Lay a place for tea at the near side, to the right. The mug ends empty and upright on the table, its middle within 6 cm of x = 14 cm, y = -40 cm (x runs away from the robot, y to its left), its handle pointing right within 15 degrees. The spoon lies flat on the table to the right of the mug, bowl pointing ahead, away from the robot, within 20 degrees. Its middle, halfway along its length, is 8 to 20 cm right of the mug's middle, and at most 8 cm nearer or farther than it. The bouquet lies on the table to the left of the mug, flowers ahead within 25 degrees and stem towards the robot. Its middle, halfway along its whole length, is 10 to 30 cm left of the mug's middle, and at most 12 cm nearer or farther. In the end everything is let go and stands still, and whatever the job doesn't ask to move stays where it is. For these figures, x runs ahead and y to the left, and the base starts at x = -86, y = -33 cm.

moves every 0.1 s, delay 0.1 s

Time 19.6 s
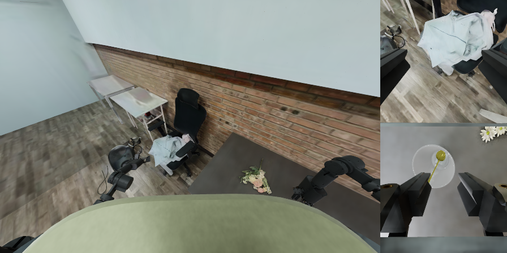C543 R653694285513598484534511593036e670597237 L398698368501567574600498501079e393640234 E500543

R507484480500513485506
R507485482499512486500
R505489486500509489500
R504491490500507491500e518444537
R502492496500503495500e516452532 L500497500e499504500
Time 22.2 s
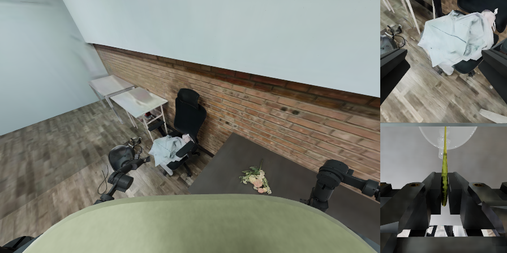C543 R662692270530592476560500580007e675573244 L398699368500567574600498501079e393641234 E500543

R515464490504500505494
R517462490509500510494
R519464490509501510494
R515469494508502509494
R510483497504501504494
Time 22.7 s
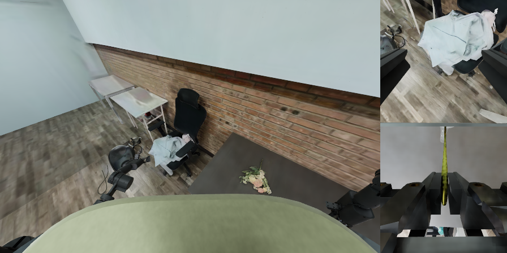C543 R669675264515598487560501580007e675536242 L398699368500567574600498501079e393641233 E500543

R504495500
hold
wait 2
R500502497503505500494
R500504494506510500494
R501506491508515501494
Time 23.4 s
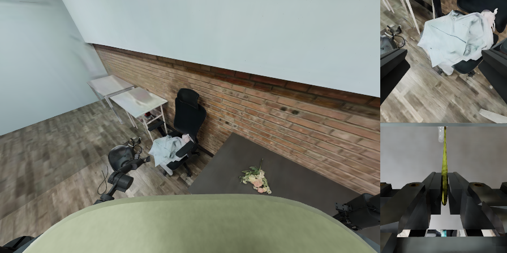C543 R670674263514599491567497575007e672527239 L398699368500567574600498501079e393641234 E500543

R501508489510519501494
R501510488512522501494
R500511488513523501494
R500512488513524501494
R499513490513524501494
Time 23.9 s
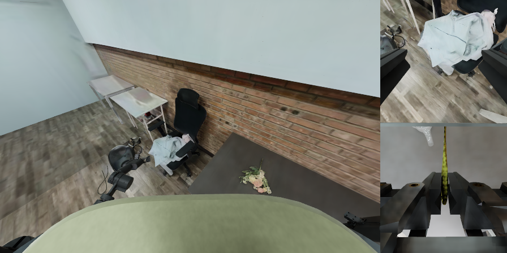C543 R671679256513599508592485536007e671527231 L398698368500567574600498501079e393641234 E500543

R498516491514523501494
R498519492515523501494
R497529493514522501494
R497539493514522501494
R496545497515523500494e481573423
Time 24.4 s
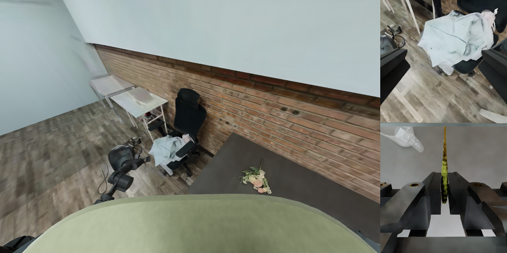C543 R670692248517596524598485488007e669545207 L398698368501567574600498501079e393641234 E500543

R495552499517527501494e459587407
R488558499518530503494e440594413
R485552499515527503494
R494540497512522501494
R494534497510518501494
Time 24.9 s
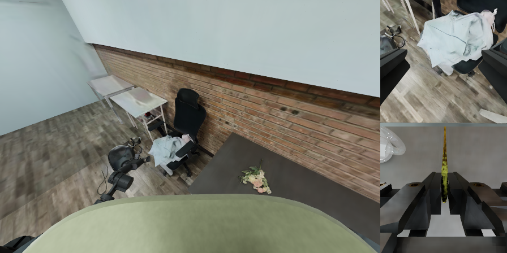C543 R667717246530588537582495444007e649579176 L398698368501567574600498501079e393641234 E500543

R496525497506512501494
R497518499504508501494
R499515500502504500494
R499515500
R500514501
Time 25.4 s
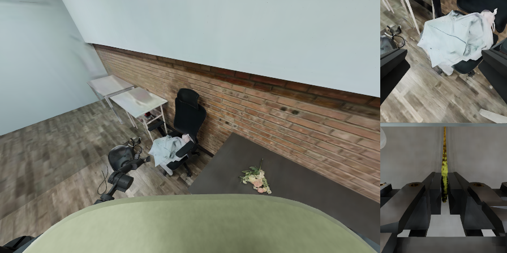C543 R667727245535585538574500433007e634593171 L398698368501567574600498501079e393641234 E500543

R500514501
R500508501500500500522
R499502501500500500522
R499501499500500500519
R500501500500500500505
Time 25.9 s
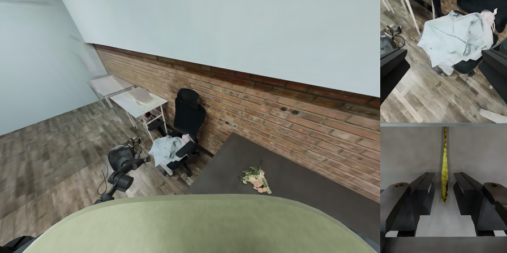C543 R666730245535585539574500433027e633596172 L398698368501567574600498501079e393641234 E500543

hold
hold
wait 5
R500485503
R499471506500500501500
R499458510500500502500
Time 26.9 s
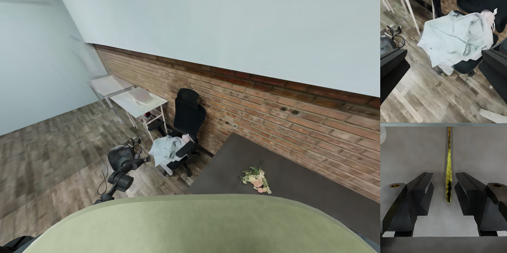C543 R665724247534586539574501433027e637592173 L398698368501567574600498501079e393641234 E500543

R499449514499500502500
R497452525499499503500
R495458536499499504500
R493473549499500504500e529500525
R492486556499500504500e524519531
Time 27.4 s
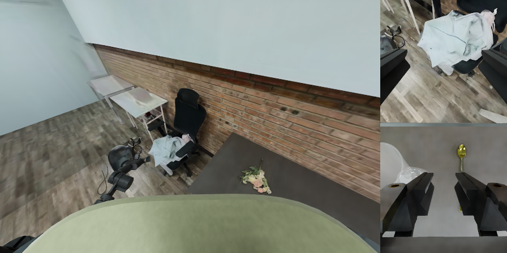C543 R663702263529588537575504434027e651581179 L398698368501567574600498501079e393641234 E500543

R491493562500500505500
R492496563500499505500
R492496563500500505500
R491496563500500505500e501544540
R491497564500500505500e493548542
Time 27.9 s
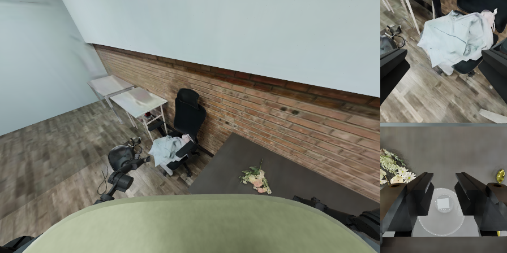C543 R658700295521591536575509434027e659597200 L398698368501567574600498501079e393641234 E500543

R490498564501501505500
R490499564501500505500
R490500564500500505500
R489502563500500505509
R489503564500500505509e474532560
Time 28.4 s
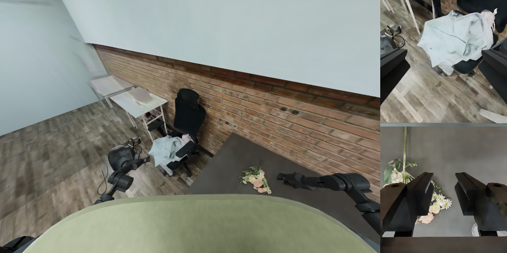C543 R653701327513593536574515434029e652617226 L398698368500567574600498501079e393641234 E500543

R490506561500501505518e471526560
R489507560500501505514
R491507549500500504516
R492505540500500503510
R496503521500500502506
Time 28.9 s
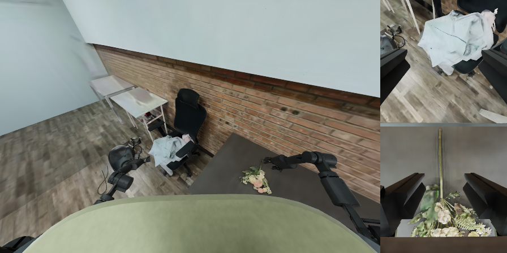C543 R648705353506594534572520434052e642626251 L398698368500567574600498501079e393641234 E500543

R498500507
hold
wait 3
R503512503500500500495
R506524507500499499495
R506532508500499499487
